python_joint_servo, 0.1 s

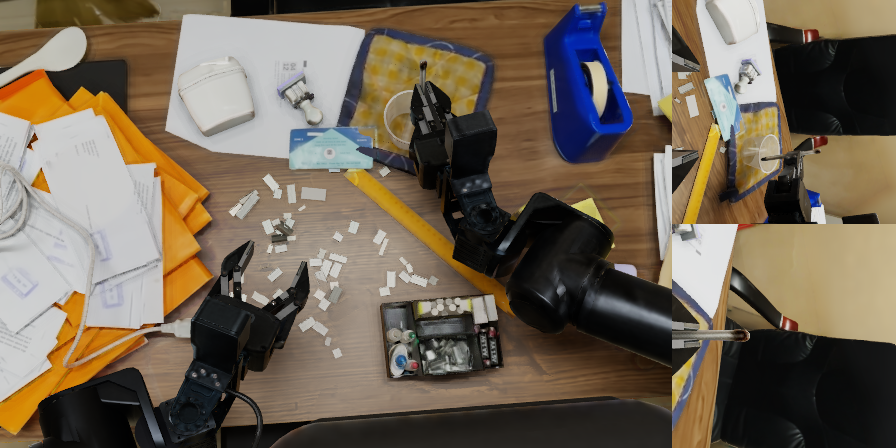R joints -21 -35 70 -88 -46 -11 -42, 497 -96 121, 94 17 -30, 18 -98 0, 7. L joints -4 61 -73 -126 36 -6 44, 287 103 158, 83 -39 -41, -43 -90 0, 59. Camera 167 39 911, 21 -1 -98, -6 -100 0
right.servo_j([-0.375, -0.605, 1.217, -1.539, -0.801, -0.195, -0.733])
right.gripper.move(0.007)
left.servo_j([-0.062, 1.071, -1.275, -2.199, 0.636, -0.101, 0.772])
left.gripper.move(0.059)

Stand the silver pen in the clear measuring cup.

right.servo_j([-0.354, -0.574, 1.201, -1.483, -0.784, -0.216, -0.710])
right.gripper.move(0.000)
left.gripper.move(0.060)
